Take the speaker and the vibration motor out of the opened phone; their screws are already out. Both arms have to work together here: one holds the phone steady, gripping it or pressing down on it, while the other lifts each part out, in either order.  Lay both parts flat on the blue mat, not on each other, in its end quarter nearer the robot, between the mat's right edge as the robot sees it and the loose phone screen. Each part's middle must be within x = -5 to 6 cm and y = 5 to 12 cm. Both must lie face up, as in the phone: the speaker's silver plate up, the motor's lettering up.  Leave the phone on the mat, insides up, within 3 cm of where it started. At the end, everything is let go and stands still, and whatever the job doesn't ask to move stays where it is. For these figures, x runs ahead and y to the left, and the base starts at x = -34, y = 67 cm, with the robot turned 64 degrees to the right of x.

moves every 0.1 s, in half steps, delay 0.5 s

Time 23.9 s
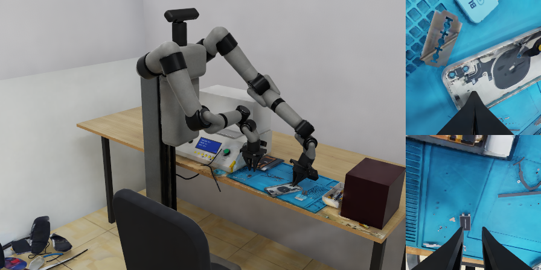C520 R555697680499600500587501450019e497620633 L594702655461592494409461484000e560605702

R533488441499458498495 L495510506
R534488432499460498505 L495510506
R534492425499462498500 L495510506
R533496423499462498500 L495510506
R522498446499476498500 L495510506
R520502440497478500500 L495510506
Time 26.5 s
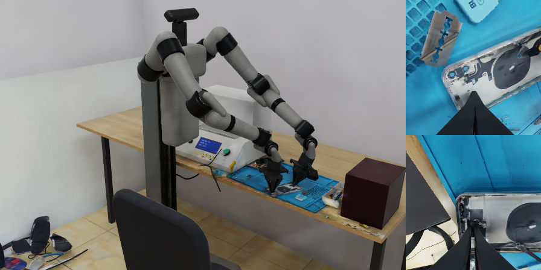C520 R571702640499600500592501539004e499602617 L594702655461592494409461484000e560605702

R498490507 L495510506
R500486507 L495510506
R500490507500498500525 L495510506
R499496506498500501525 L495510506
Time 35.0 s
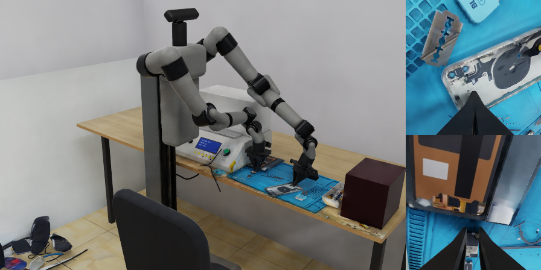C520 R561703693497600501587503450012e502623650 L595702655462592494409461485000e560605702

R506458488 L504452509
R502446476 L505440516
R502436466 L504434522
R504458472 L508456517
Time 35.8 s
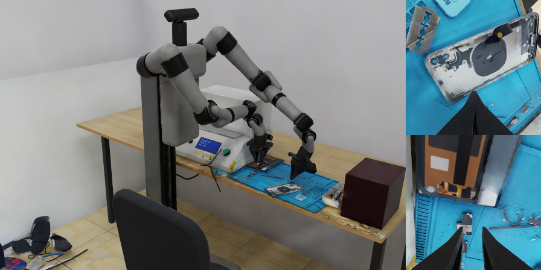C520 R563690690499600502587502451019e504618645 L591692656459591495410459485000e563602709

R497506500
R497504500
hold
hold
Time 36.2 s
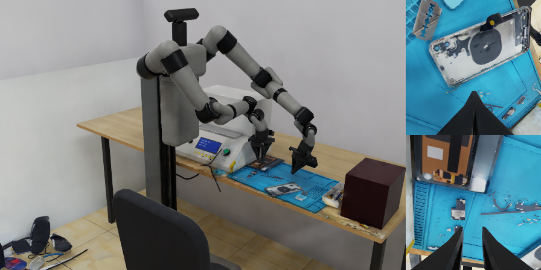C520 R564688689500600501587501451019e505616642 L593689657461592495409460485000e565600713

hold
hold
hold
hold
hold
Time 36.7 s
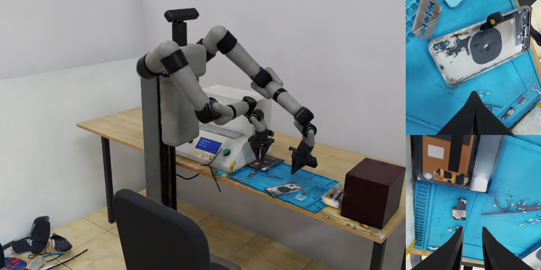C520 R564688689499600501587501451019e505616642 L593690657461592495409460484000e565600713

hold
hold
hold
hold
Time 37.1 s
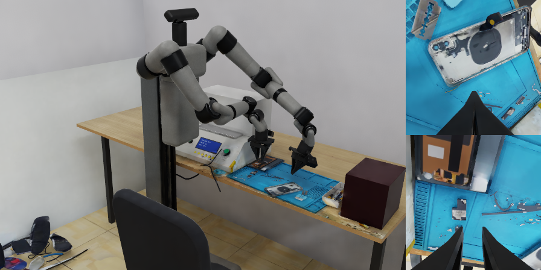C520 R564688689499600501587501451019e505616642 L593689657461592495409460485000e565600713

hold
hold
hold
hold
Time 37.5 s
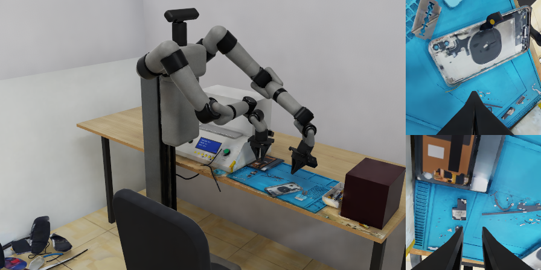C520 R564688689499600501587501451019e505616642 L593689657461592495409460485000e565600713

done
